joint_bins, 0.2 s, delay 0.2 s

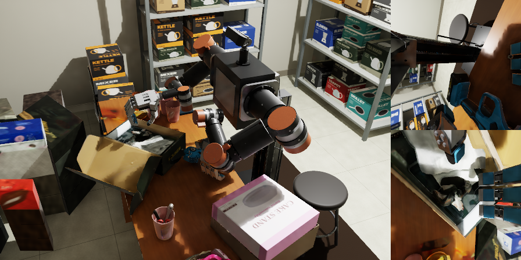R joints 146 -87 3 97 -27 -95 -102, 478 -211 199, -4 -6 -100, -81 58 0, 45, tips -100 -62 138, -105 -120 139, -79 -136 136, -53 -153 133. L joints -145 -99 -18 96 -46 -116 59, 159 73 127, -80 -54 -26, -7 51 -86, 139, tips -105 38 147, -154 201 130, -123 216 130, -93 232 128. Camera 786 1472 1305, -28 -78 -56, -94 34 0

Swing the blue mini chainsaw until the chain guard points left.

128 128 128 128 128 128 128 88 128 128 128 128 128 128 128 128 128 128 128 128 128 126 129 128 129 127 127 249 128 128 128 128 128 128 128 128 128 128 128 128
